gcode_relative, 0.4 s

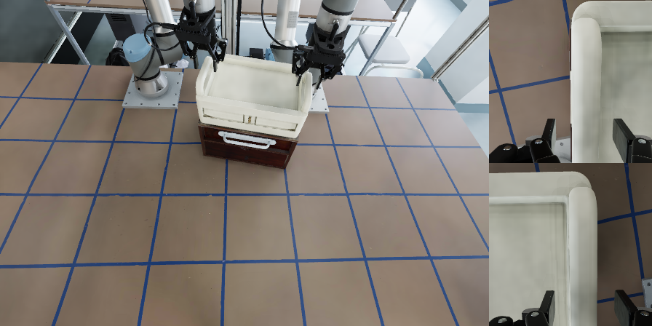R 257 -70 343, 0 0 -100, -18 -98 0, 57. L 318 250 341, 0 0 -100, -19 -98 0, 57. Camera 876 8 809, -50 7 -86, 3 100 6

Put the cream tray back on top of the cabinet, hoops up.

T1 G91 G1 X-0.2 Y0.5 Z43.3 A0.0 B0.0 C0.0 S74.1
T2 G91 G1 X-0.1 Y0.7 Z43.4 A0.4 B0.0 C0.3 S73.9
